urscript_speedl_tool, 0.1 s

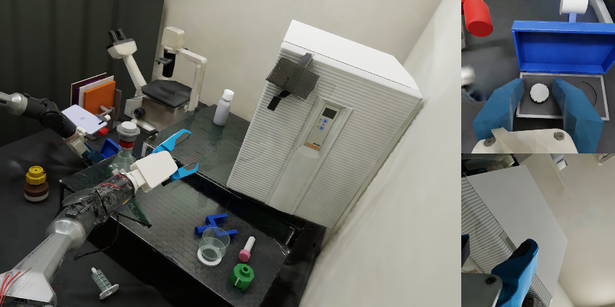R 21 438 680, 55 -4 84, -71 -56 44, 60. L -278 757 989, 38 77 52, 81 0 -58, 39. Camera 786, 15 51 85, 96 -29 0

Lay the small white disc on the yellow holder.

speedl(in_tool([0.000, 0.000, 0.000, 0.00, 0.00, 0.00]), a=5) # right
rq_move(126) # right
speedl(in_tool([0.000, 0.000, 0.000, 0.00, 0.00, 0.00]), a=5) # left
rq_move(173) # left
